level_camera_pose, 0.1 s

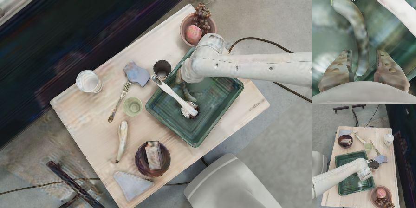R 112 862 181, -16 98 -10, -98 -17 -8, 43. Camera 888, -1 100 9, 100 1 0
R528715295484598490402483492043

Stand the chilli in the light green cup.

R528717295484598489402483492000
